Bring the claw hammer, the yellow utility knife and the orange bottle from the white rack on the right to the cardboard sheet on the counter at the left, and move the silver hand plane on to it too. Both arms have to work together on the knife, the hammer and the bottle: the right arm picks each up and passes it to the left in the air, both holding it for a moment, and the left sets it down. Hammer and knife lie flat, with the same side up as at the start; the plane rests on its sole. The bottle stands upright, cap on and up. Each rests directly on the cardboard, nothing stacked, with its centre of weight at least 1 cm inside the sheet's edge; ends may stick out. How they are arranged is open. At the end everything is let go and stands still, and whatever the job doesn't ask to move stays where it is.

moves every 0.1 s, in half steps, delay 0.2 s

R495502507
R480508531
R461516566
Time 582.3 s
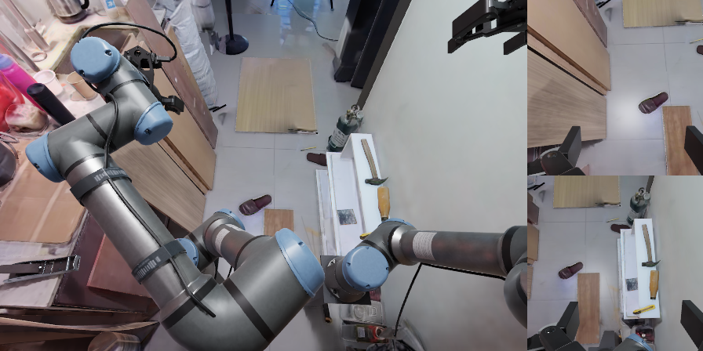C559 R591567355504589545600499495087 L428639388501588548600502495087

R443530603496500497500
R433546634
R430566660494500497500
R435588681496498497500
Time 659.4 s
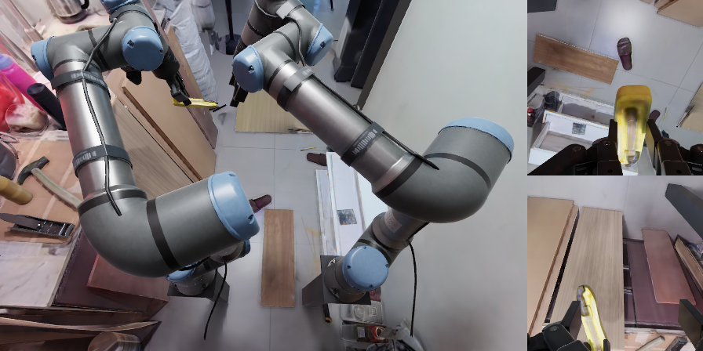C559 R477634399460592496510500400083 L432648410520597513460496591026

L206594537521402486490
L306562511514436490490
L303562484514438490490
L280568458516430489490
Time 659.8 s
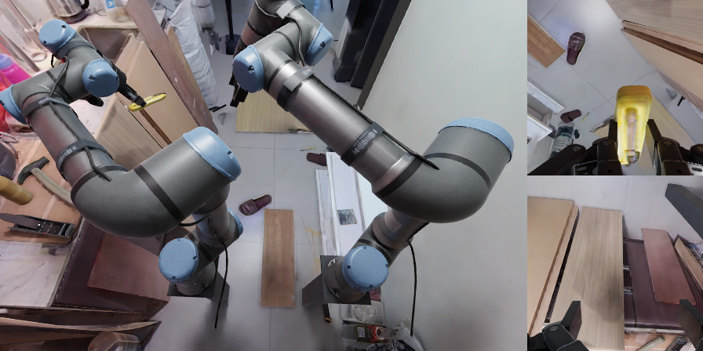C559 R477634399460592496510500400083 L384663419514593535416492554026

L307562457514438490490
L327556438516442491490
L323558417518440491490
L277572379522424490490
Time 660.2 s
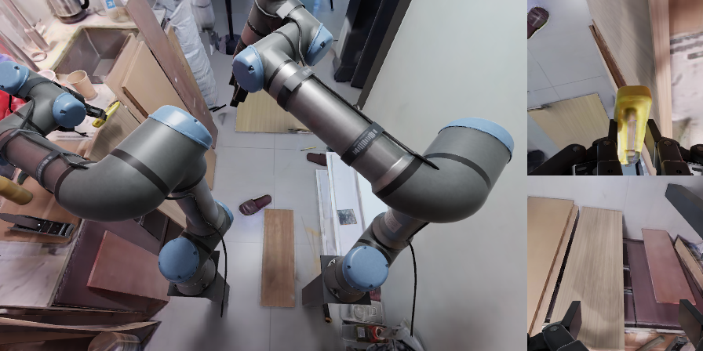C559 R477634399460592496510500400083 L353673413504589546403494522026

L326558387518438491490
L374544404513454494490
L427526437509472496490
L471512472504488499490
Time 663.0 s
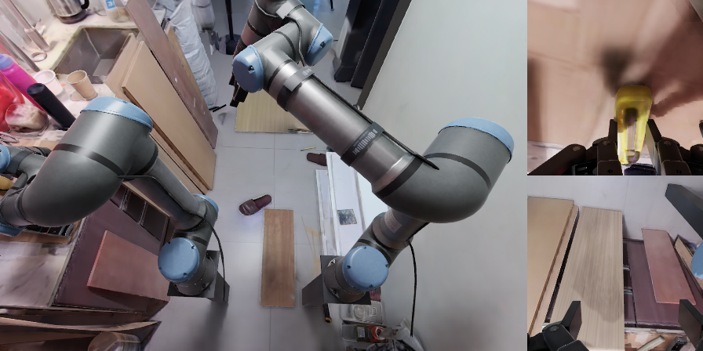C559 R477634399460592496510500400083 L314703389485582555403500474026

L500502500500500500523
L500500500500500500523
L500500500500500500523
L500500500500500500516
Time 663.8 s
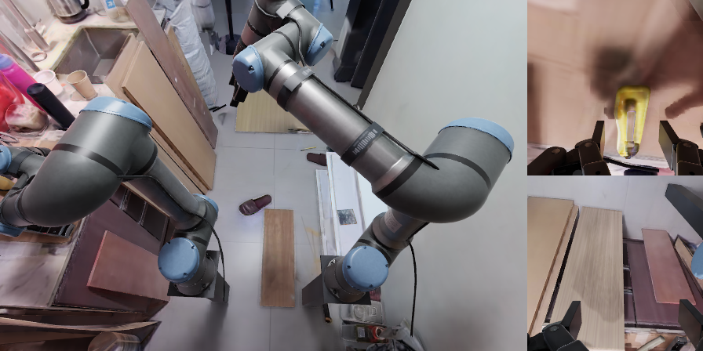C559 R477634399460592496510500400083 L314703389485582555403500474049

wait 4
L501492494500500500507
L502486490500500500507
L502474488500500500520
L502470490500500500514
L502464492500500500513
L502464492
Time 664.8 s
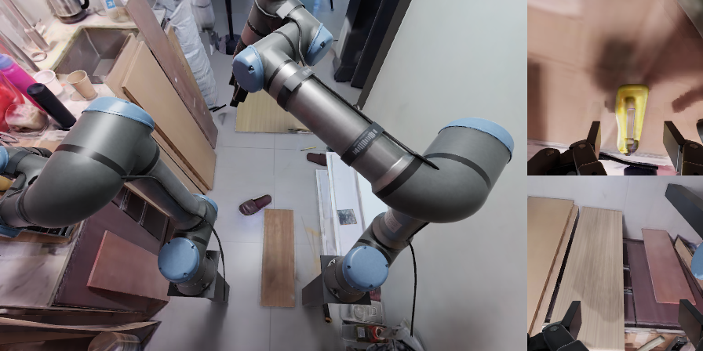C559 R477634399460592496510500400083 L315700387485582555403500474068

L502464492
L500468492
L499468494
L501468494
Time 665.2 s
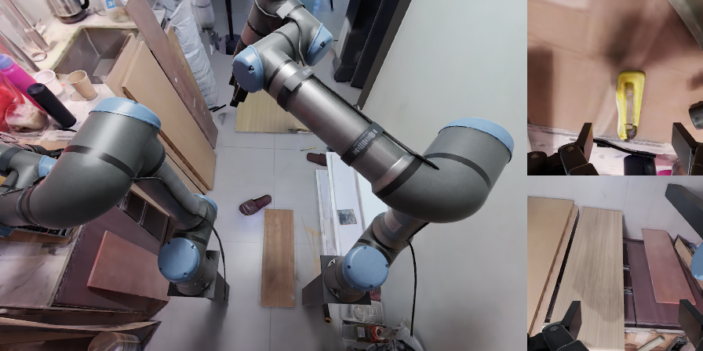C559 R477634399460592496510500400083 L315694385486582555403501474069

L502464492
L502464492
L500464492
L501468494
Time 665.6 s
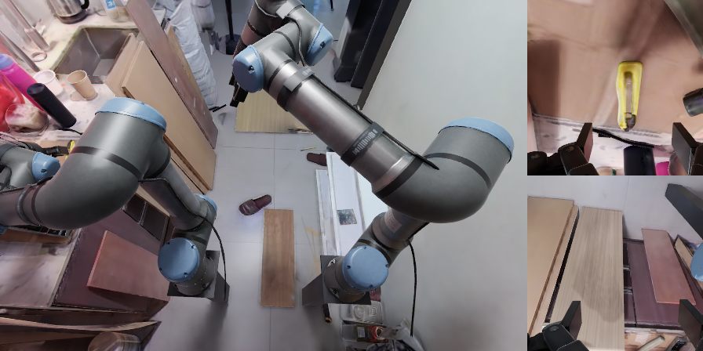C559 R477634399460592496510500400083 L315689384486582555403501474069

L501480496
L500490498
hold
hold
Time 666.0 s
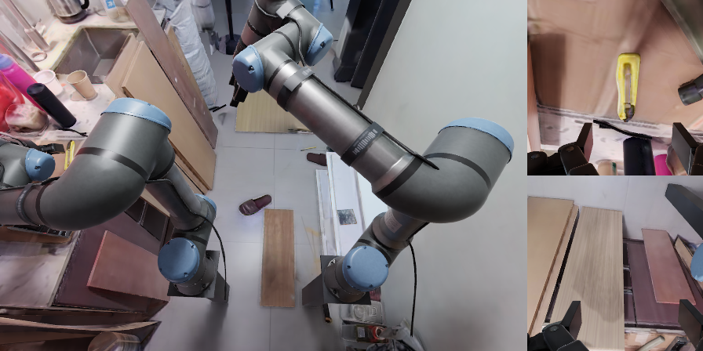C559 R477634399460592496510500400083 L316685383486582555403501474069

hold
hold
hold
hold
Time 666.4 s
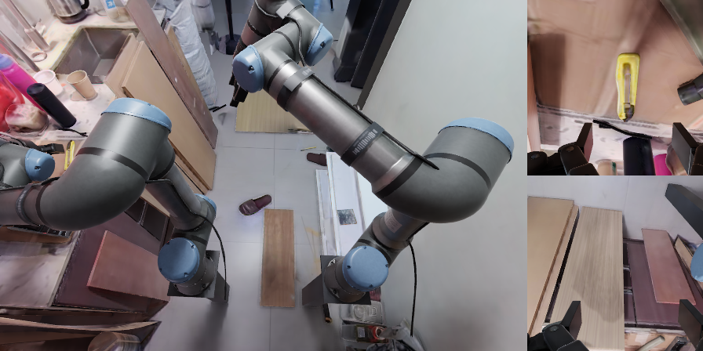C559 R477634399460592496510500400083 L316685383485582555403500474069

hold
hold
hold
hold
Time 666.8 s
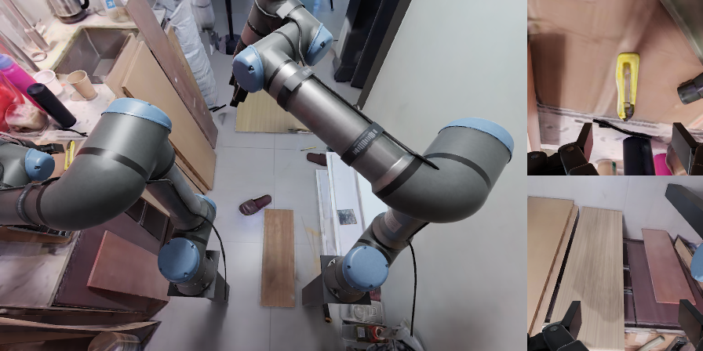C559 R477634399460592496510500400083 L316685383485582555403500474069

hold
hold
hold
hold
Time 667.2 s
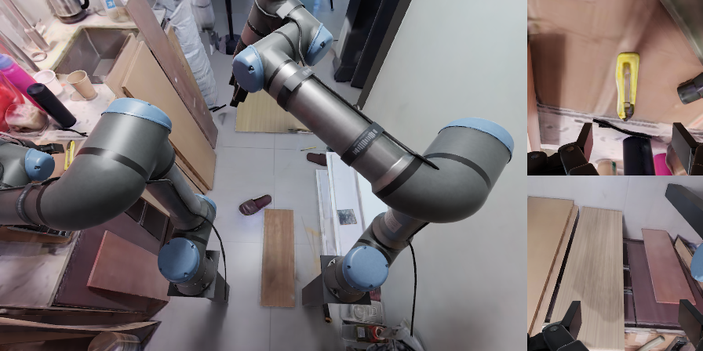C559 R477634399460592496510500400083 L316685383485582555403500474069

done
